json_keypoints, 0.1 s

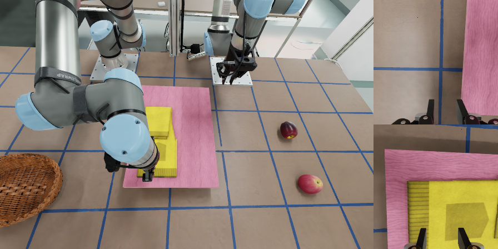R 647 -65 155, -17 0 -98, -98 -3 17, 40. L 309 238 219, -1 0 -100, 2 -100 0, 28. Camera 812 22 706, -50 6 -87, 2 100 6
{"right": {"points": [668.3, -64.8, 273.6, 677.0, -64.4, 150.2, 618.0, -66.1, 160.6]}, "left": {"points": [309.4, 237.7, 338.6, 309.3, 213.9, 218.5, 308.2, 262.4, 218.7]}}

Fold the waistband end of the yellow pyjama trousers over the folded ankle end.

{"right": {"points": [677.0, -63.9, 260.3, 707.0, -62.8, 140.4, 647.5, -64.5, 140.2]}, "left": {"points": [309.3, 237.5, 338.6, 309.3, 213.9, 218.5, 308.2, 262.2, 218.7]}}
